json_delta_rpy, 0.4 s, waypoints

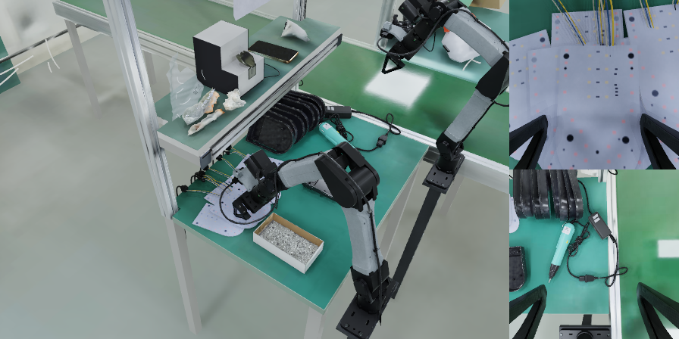R 281 -352 302, 46 3 -89, 1 -100 -2, 98. L 449 229 28, 52 -1 -85, -10 -99 -4, 97. Camera -85 952 1059, 41 -59 -70, -82 -58 0

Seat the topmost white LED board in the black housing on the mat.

{"right": {"position": {"x": -0.1, "y": 0.1, "z": 0.1}}, "left": {"position": {"x": 10.6, "y": -11.0, "z": 11.6}, "rotation": {"roll": -2.6, "pitch": -2.6, "yaw": -1.5}, "grip": 1.00}}
